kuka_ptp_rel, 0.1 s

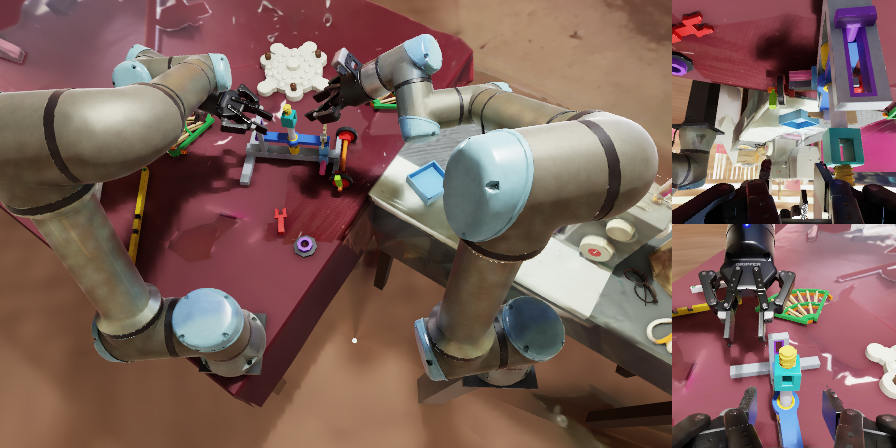R joints 101 -77 112 -151 -46 125, 516 127 231, 18 75 -64, 97 -23 0, 56. L joints 96 -71 102 -88 -150 127, 488 248 205, -18 -89 -42, 98 -20 0, 38. Camera -198 44 975, 47 3 -88, 3 -100 -1

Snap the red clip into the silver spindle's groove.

R: GRIP(56.0)
L: PTP_REL {A1 -0.42, A2 -0.39, A3 0.43, A4 -0.43, A5 0.48, A6 -0.26}
L: GRIP(38.1)
